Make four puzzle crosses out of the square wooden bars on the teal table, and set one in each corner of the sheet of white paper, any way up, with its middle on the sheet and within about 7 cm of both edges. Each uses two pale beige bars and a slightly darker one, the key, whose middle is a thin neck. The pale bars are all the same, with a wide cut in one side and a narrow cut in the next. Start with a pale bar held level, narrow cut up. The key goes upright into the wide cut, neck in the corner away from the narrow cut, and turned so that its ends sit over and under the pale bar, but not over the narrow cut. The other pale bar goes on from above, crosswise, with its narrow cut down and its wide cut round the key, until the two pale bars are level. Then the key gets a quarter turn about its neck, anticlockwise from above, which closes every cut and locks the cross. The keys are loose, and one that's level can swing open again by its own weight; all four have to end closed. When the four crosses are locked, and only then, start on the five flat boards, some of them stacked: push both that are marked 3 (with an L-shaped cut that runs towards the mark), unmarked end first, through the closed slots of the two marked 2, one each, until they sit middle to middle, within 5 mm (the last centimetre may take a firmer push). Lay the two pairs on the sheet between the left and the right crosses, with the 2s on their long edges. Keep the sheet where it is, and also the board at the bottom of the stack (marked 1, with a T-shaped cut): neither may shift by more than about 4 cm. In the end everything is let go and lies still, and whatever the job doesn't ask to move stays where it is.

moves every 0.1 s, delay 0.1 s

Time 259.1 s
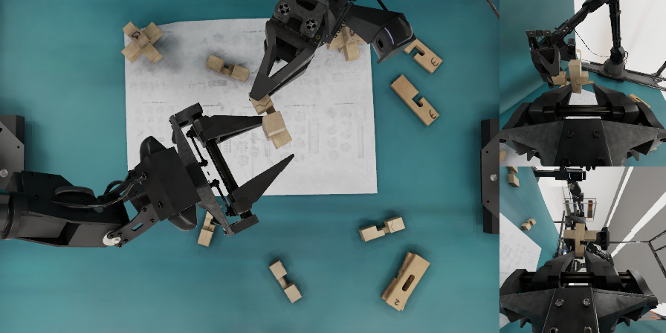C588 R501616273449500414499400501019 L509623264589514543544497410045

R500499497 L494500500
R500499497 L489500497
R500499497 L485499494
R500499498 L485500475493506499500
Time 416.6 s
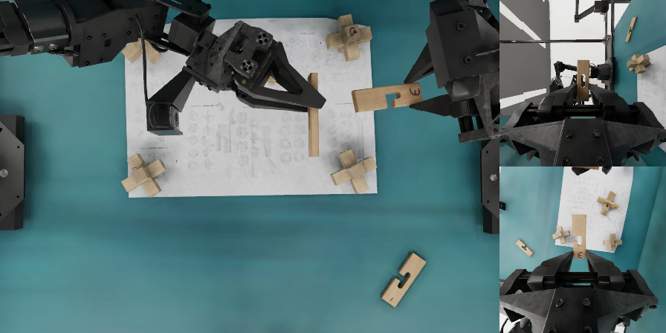C588 R549629277453587486481505598027 L519615272586500449500600500027

R472480497502494507490
R482485501501498505490
R489487503501500504490
R491487503501500504490
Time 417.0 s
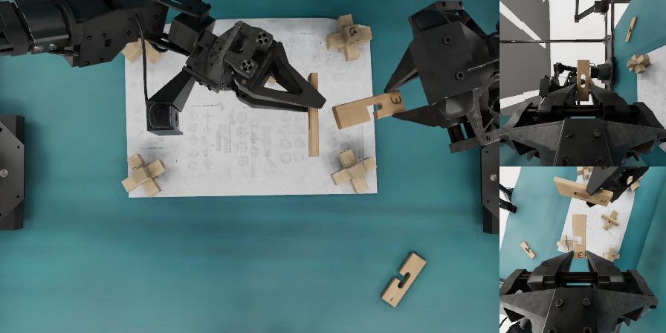C588 R542625274451585483473504596027 L519615272586500449500600500027

R491488502502499504490
R491487502502500504490
R494491501501500503490
R496494501
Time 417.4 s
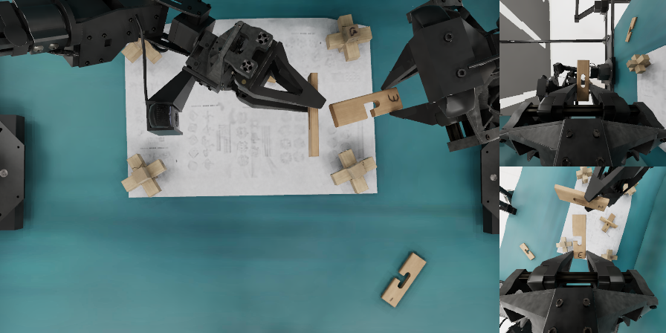C588 R541623275449584484473502596027 L519615272586500449500600500027

R498497501
R499498501
hold
hold
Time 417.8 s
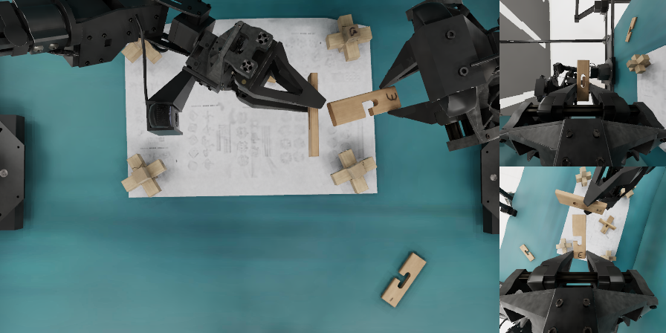C588 R540622275448584484473502596027 L519615272586500449500600500027

hold
R504498498501499500490
R508495497
R503496497
R496498498
R494500499
R496501499
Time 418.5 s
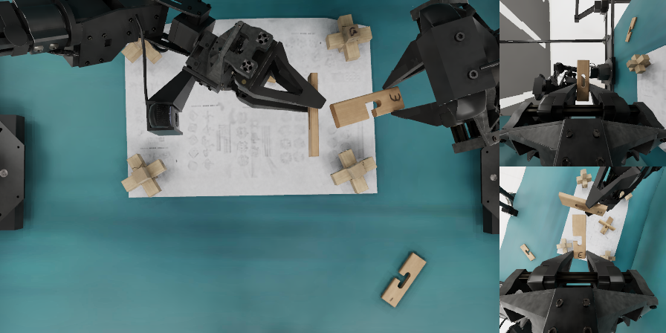C588 R540620274447584484472500596027 L519615272586500449500600500027

hold
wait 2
R498501500501501499490
R495501499
R493500499
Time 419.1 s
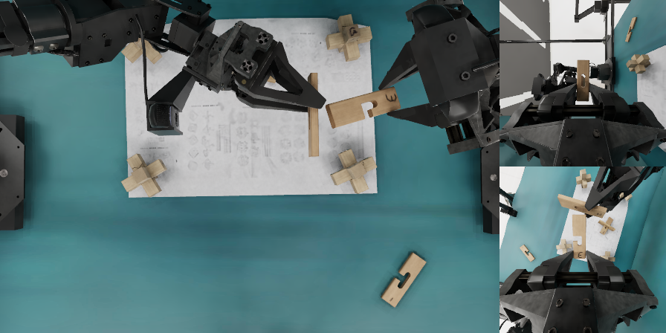C588 R539620274448584485473500596027 L519615272586500449500600500027

R493500500
R494499501
R495500500
R497500500
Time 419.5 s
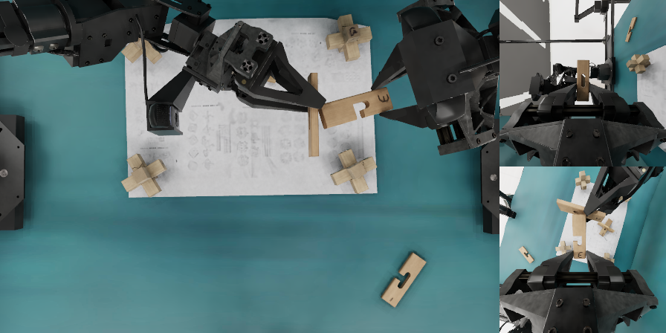C588 R537620274448584485473500596027 L519615272586500449500600500027

R498500500
R499501500
R498503500
R498504499
R498505499
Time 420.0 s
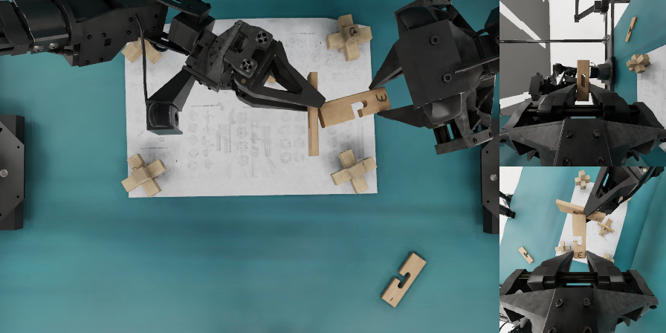C588 R536621274448584486473500596027 L519615272586500449500600500027

R499501499501500494490
R500497499503500489490 L500500498
R500491500505500484490 L500500498
R501488502506499482490
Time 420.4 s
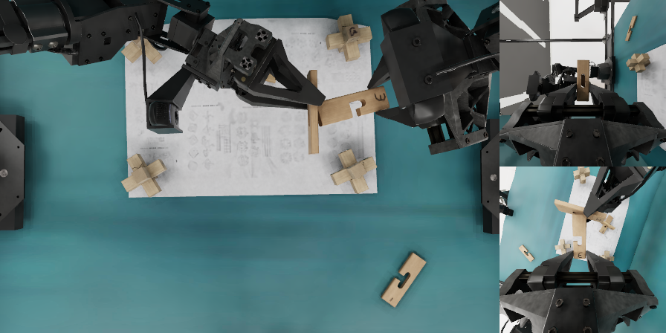C588 R536620275458590488474501597027 L519615273586500449500600500027

R500487503506499483490
R500488505506499485490
R500491506504500491490
R500495507502500496490
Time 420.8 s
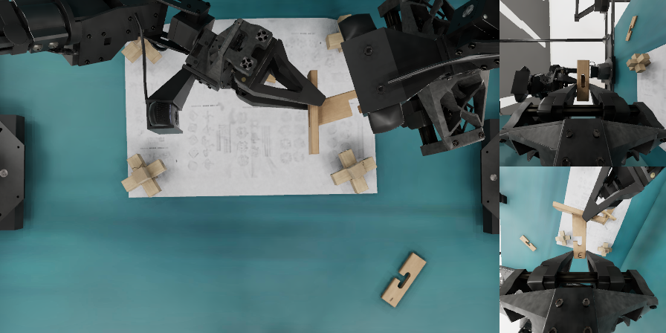C588 R536617275475597492472501596027 L519615272586500449500600500027

R501497506
R501498505
R501498505
R501498505
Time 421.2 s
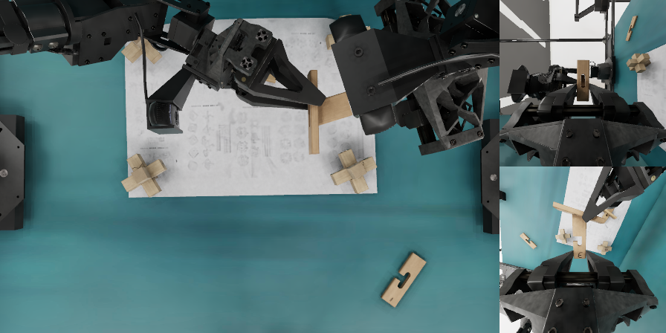C588 R536616275476597492472501596027 L519615272586500449500600500027

R501498505
R501498505
R501498505
R501498505
R500498504
R500499504 L500500498
R501499502 L500500497
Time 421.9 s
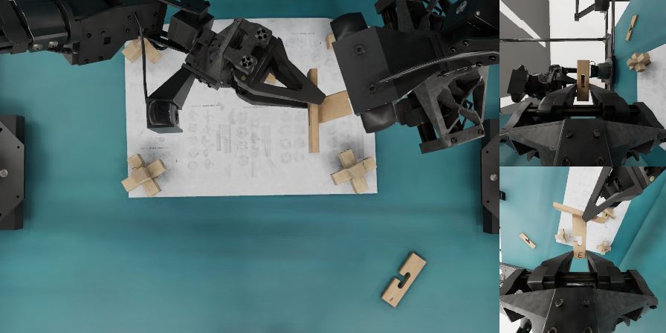C588 R536616276476597492472501596027 L519615273587500450500600500027

R501499502 L500500497
R500500502 L500500497
R500500502 L500500497
R500499502 L500500497
R500499502 L500500498
R500500502
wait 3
R501500499500503500490
R500500496500506500490
R499500492501512500490 L501499497
R499500487501515501490 L501499496
R498501485501514501490 L501501495
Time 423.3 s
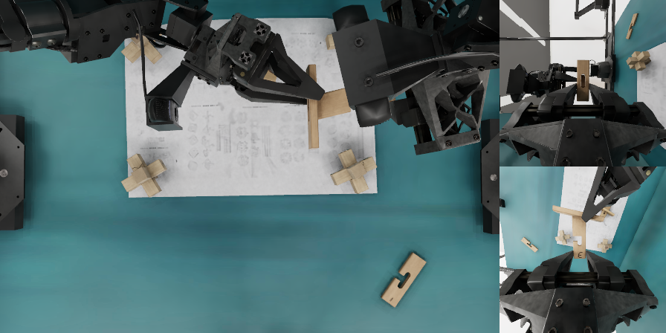C588 R536615275476597496485500599027 L519615274587500451500600500027

R498502484500513501490 L501501495
R497502486500509500490 L501500495
R496502487500506500490 L501500495
R498503489 L501500495
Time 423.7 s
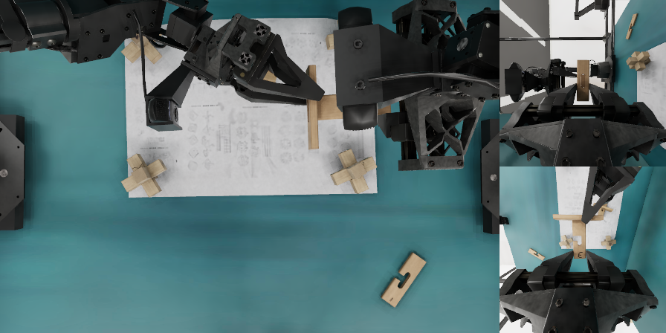C588 R535615272475597500499500600027 L519615274587500450500600500027

R499503492 L501500496
R499503493 L501499497
R500503494
R500503495
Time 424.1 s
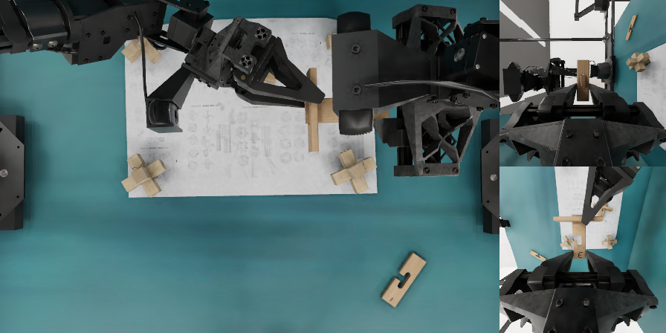C588 R534615271475597500501500600027 L519615273586500450500600500027

R500503495
R501503495
R501503497
R502502498 L500500502
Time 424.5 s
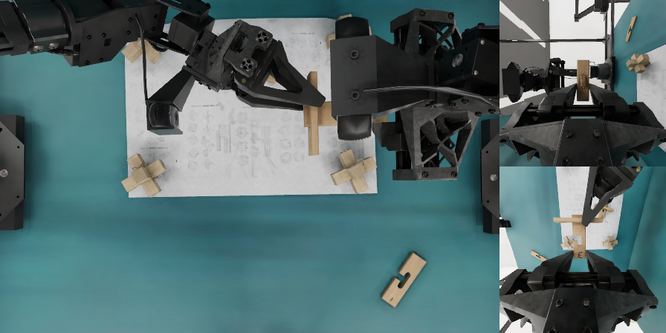C588 R534615270474597500500500600027 L519616272586500449500600500027

R501502499 L500499502
R501501499 L499499503
L499499503
L500500503
L500500503
L499499503
L499499502
L500500502
L500500502
L500500502
L499499502
R495502499500501501490 L499499502
R489502498500501503490 L500500502
R486501498500501503490 L500500502
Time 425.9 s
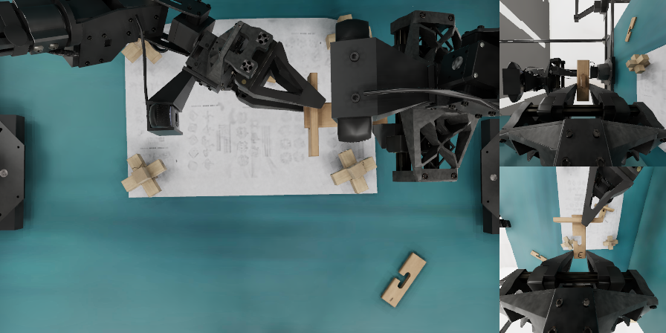C588 R534616270474597500501500600027 L519616272586500449500600500027

R484501499 L500500502
R483499499
R482496499
R482495500
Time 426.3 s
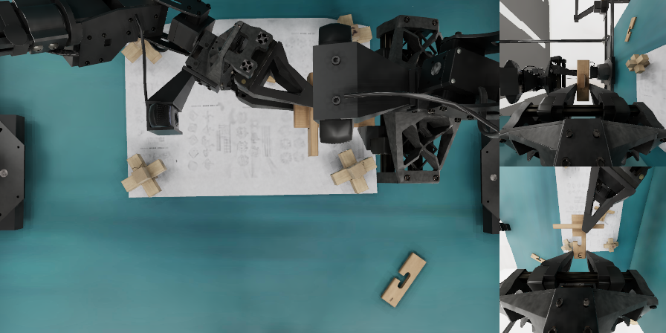C588 R530617270475597500502500600027 L519616272586500449500600500027

R482494500500500503490
R482493498500499504490
R482492498500499504490
R483492497500499505490 L502499499
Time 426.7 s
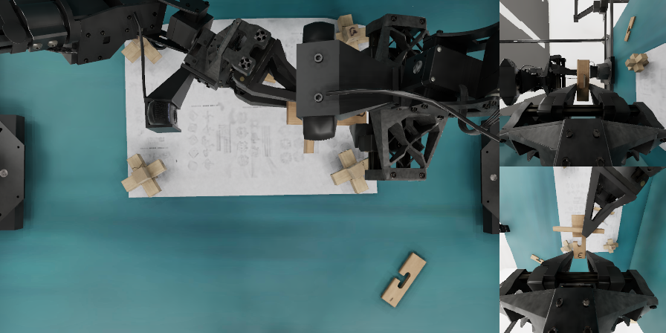C588 R529618270476597501502500600027 L518616273586501449500600500027

R486491497500499505490 L502500499
R487491497500499505490 L501499498
R487491497500499505490 L501499498
R488492497500499505490 L502499499
R488492497500499505490 L502500499
R488492497500499505490 L502499498
R488492497500499505490 L502499498
R488492497500499505490 L502499498
R488492497500499505490 L502499498
R489491497500499505490 L502499498
R489491497500499505490 L502500498
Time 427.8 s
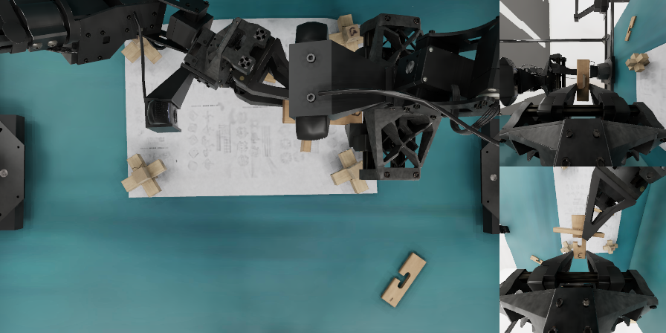C588 R527618270476597501502499600027 L518616273586500449500600500027

R489492497500499505490 L502499498
R490492497500500504490 L501499498
R490492497500500504490 L501500498
R490493498500499504490 L501500498
R490492498500499504490 L502500498
R491492497500499504490 L502500498
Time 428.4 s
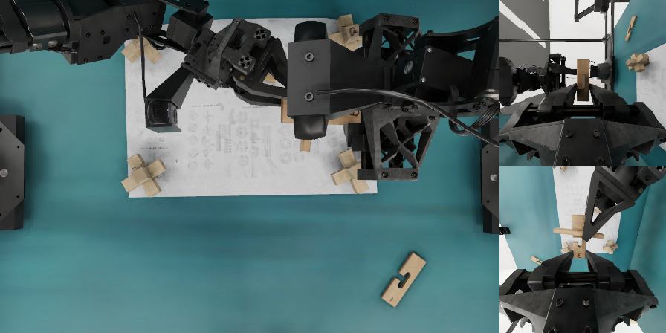C588 R527618270476597501503500600027 L519615273586500449500600500027

R491492497500499504490 L501500498
R491492497500499504490 L501500498
R491492498500499504490 L501500498
R492493497500499504490 L501501498
R492493497500499504490 L501501498
R492493497500499504490 L501500498
R492493497500499504490 L501500498
R492493497500499504490 L501501498
R492493497500499504490 L501500498
R492493497500499504490 L501501498
R492493497500499504490 L501501498
R493493497500499504490 L501500498
R493493497500499504490 L501500498
R493493497500499504490 L501501498
R493493497500500502490 L501501498
R493492496499501501490 L501500498
R493491496500502500490 L501501498
R493491496500503499490 L501501498
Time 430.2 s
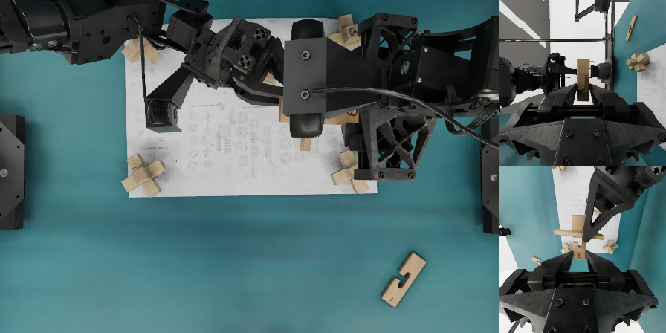C588 R526617270477597501505500600027 L519615273586500449500600500027

R493491496500503499490 L501500498
R493491496500502499490 L501500498
R493491497500502499490 L501501498
R495492497500503498490
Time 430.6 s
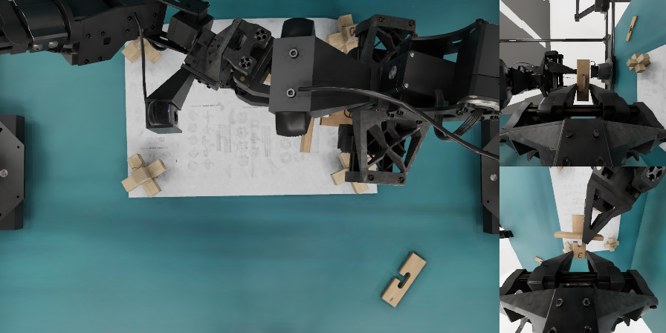C588 R526617269481598502509500600027 L519615272586500449500600500027

R497493497500503498490
R498493498500503498490
R498492498
R498493499
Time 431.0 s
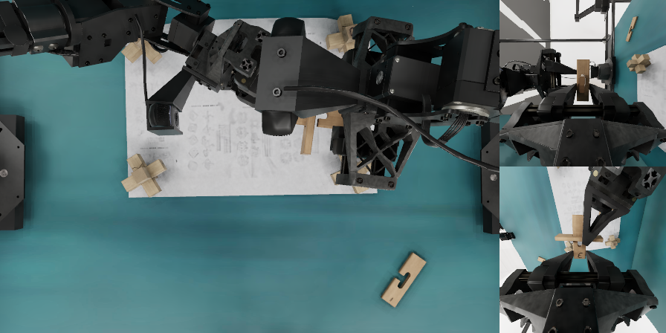C588 R525616269485599502513500599027 L519615272586500449500600500027

R498494499
R498494499
R498493499
R498494499
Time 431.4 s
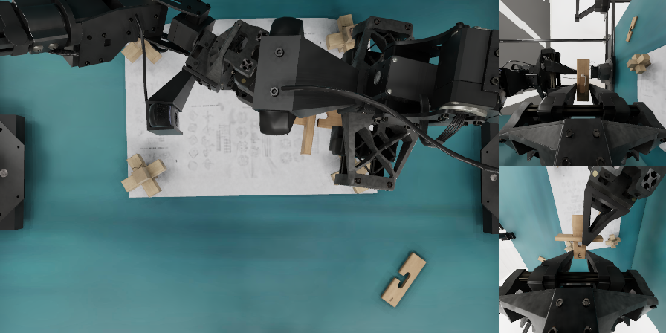C588 R525616269485599502513500599027 L519615272586500449500600500027

R498496499
R499497499
R498497500 L500502501
R499497500 L500502501
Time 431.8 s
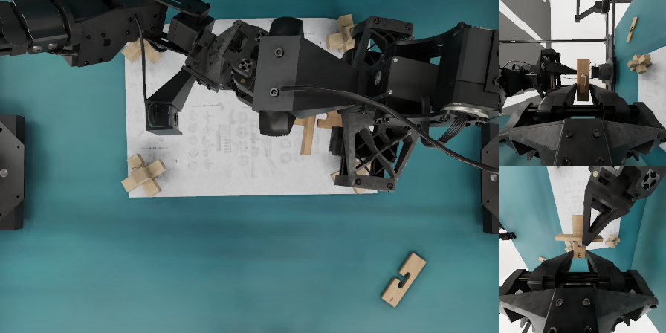C588 R525615269485599502513500599027 L519615272586499449501600500027

R499498500 L500502501
R499498500 L500503501
L500502501
L500502501
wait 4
R498499499500501500490
R496500499501503501490
R497500499
R498501500
R498501499
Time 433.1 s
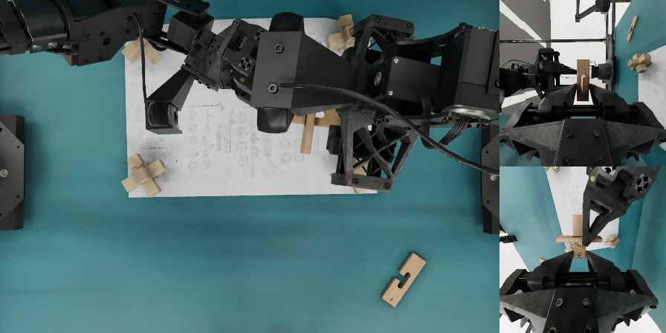C588 R524614269484599503516499599027 L519615272586499449501600500027

R499501499
R499501499
hold
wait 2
R499501499
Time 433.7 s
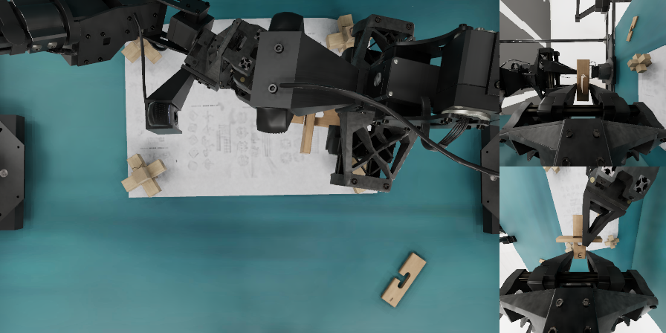C588 R524614269484599504516499599027 L519615272586499449501600500027

R499501499
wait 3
L501501500499500501517
L501501500499500501517
L482501511499500500514
R504504499 L463498521
R504505501 L452497511514505497500
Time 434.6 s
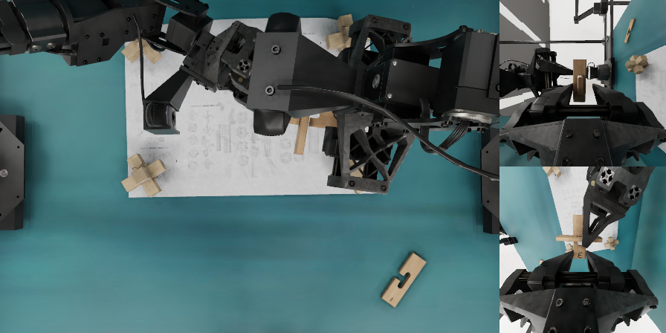C588 R522613269482598504515499599028 L516616272585501448499600500043

R504504501 L452494497529509493500
R504504501 L462492476539516489500
R504503500 L469493464543520487500
R504503500 L473495463544521486500
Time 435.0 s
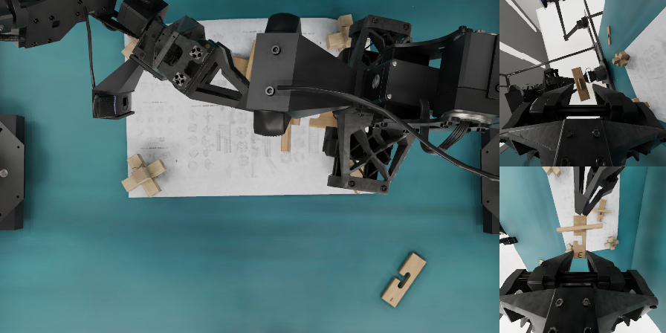C588 R523614269482598504515499599027 L502618271579514440510594534043

R502503500 L474497464544522485500
R501502500 L475498468543523484500
L475500472542524484500
R505510500499497501490 L476503477541525484500
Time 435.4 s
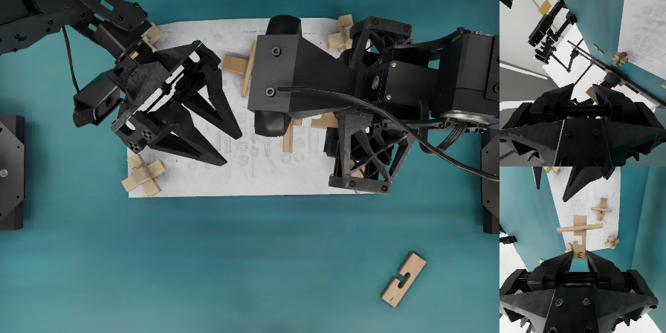C588 R523614269483599504515499599027 L493618259565534432541560569043

R508519499499495502490 L477504480541526483500
R497535500499490506490 L478507484540528483500
R485547500499487508490 L479509487539529484500
R477555501499486509490 L481511490538530485500
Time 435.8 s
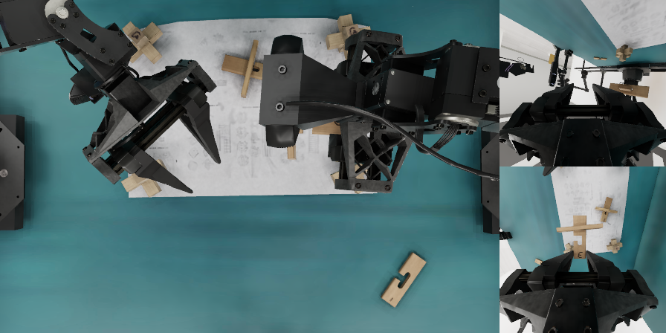C588 R523625268478598500504500600027 L484622251551558436576506565043

R474561502499486508490 L483511493537531485500
R473562502499486508490 L485511496536533485500
R473562502498486507490 L486511498535535485500
R475561502498488507490 L489510501535536486500
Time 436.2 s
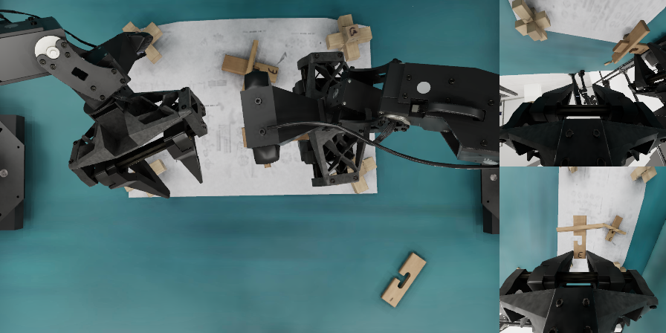C588 R515643268470595495486500599027 L478627249541573445591472530043

R477562503499490507490 L492509503534537487500
R485554502499494504490 L495507504533538487500
R492546501499498502490 L499505506532539487500
R497531501 L503503507532540488500
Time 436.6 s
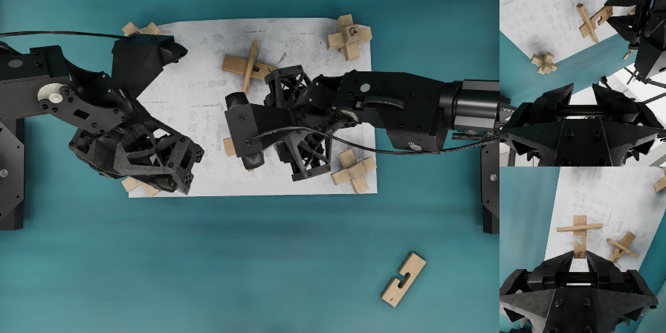C588 R508663268464593491474500597027 L474633250531586460586457473043

R500520501 L505502507531541489500
R500512501 L508500507531542490500
R500509501 L510500508530542490500
R501508501 L512500507529541492500
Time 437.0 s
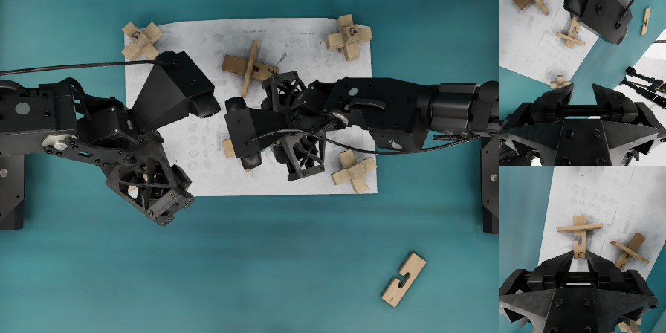C588 R507669268464593490474500597027 L474636251527594481547470417043

R501507501 L514499506528541493500
R501505501 L514497505524534494500
R502505501 L513495504519528495500
R502504501 L510495503511516496500
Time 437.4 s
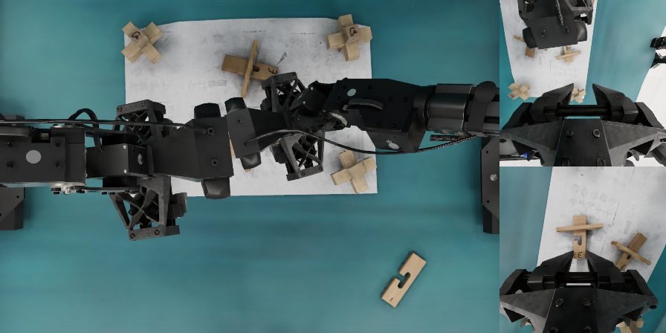C588 R507670268463592490474500597027 L477637253529596496505494400043

R503505501 L508495503505507497500
R503505501 L506496503502502498500
R502504501 L506496502
R502504501 L506496502
